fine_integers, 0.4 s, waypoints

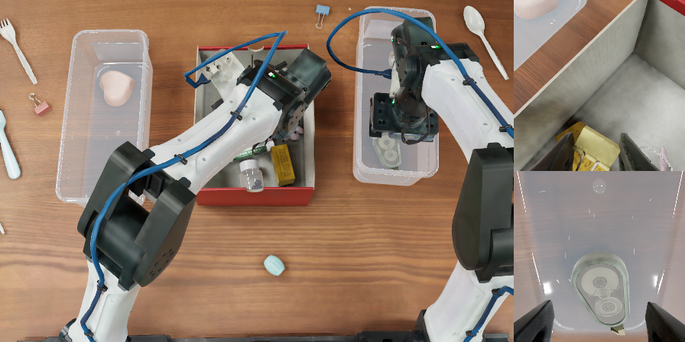R 364 -231 60, 2 -1 -100, -10 -99 1, 57. L 402 59 96, 46 46 -76, 67 -74 -5, 28. Camera 26 10 906, 31 0 -95, -1 -100 0
36365,-23064,6017,31302,-1625,331,5739,40179,5946,9617,-25286,-9397,-9063,2794

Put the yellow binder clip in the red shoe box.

36365,-23064,5617,31262,-1563,307,5812,39457,6468,6797,-25059,-9028,-8456,0
